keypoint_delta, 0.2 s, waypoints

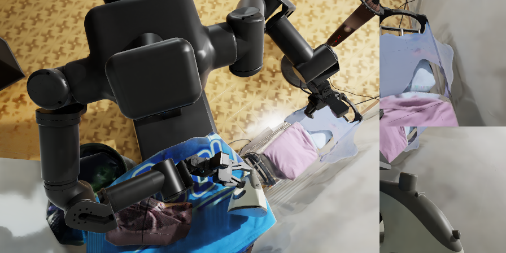R 205 830 -9, 95 24 -19, -14 -24 -96, 44. L 576 949 266, 54 79 -29, -79 36 -49, 106. Camera 938, 0 98 20, 100 0 0

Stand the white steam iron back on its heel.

R474495502501501505499499496 L501500500501498503495502497
